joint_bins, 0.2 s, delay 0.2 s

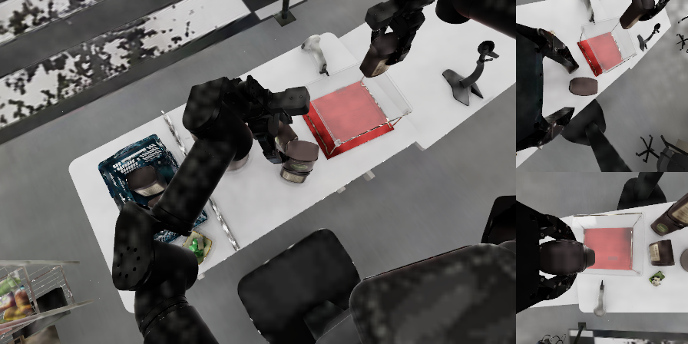R joints 74 -121 -54 -58 -20 1 71, 508 -540 261, 0 -1 -100, 99 -11 0, 65. L joints -71 11 -72 -79 5 23 -84, 416 -125 272, -32 -41 -85, -77 64 -2, 97. Camera 208 104 956, 25 -16 -95, -54 -84 0

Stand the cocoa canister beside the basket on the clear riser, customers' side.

132 127 128 133 127 124 125 133 129 126 127 129 127 127 129 255
